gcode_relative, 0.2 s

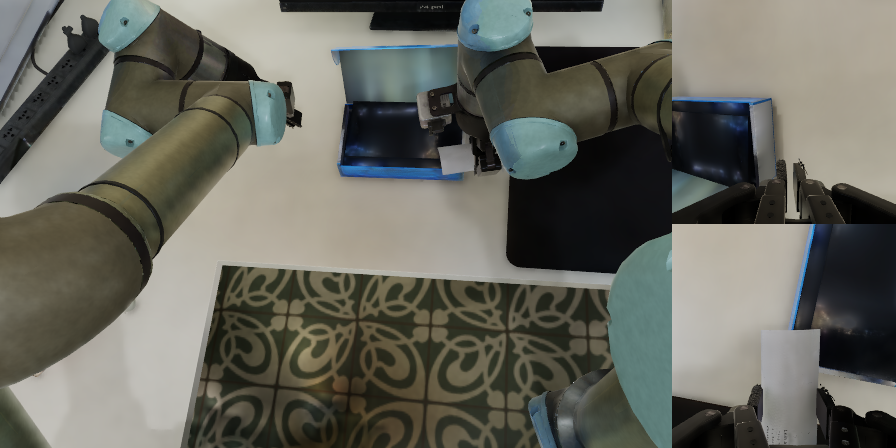R 428 -200 81, 5 -2 -100, 98 -21 5, 46. L 586 54 99, -6 -48 -88, 41 79 -46, 8. Camera 12 12 902, 42 3 -91, -27 -95 -16

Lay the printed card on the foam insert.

T1 G91 G1 X5.4 Y10.8 Z-0.1 A0.0 B-0.2 C-1.1 S45.7
